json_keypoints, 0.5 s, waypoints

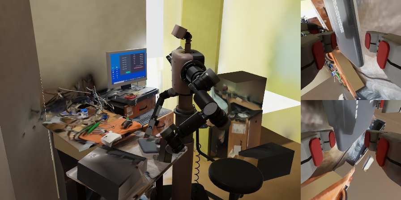R 298 162 57, 38 83 -41, -16 50 85, 73. L 246 315 51, 15 -85 -51, 25 53 -81, 73. Camera 440 1775 919, -10 -93 -34, -99 10 0
{"right": {"points": [252.1, 62.1, 105.7, 305.4, 138.5, 16.9, 290.5, 184.5, 96.2]}, "left": {"points": [228.2, 417.3, 111.7, 257.1, 340.0, 12.9, 234.2, 290.9, 88.4]}}

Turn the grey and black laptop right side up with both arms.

{"right": {"points": [241.7, 44.7, 104.0, 294.6, 121.2, 15.0, 280.3, 167.1, 94.8]}, "left": {"points": [225.5, 435.9, 111.7, 255.2, 359.1, 12.7, 231.9, 309.6, 87.9]}}
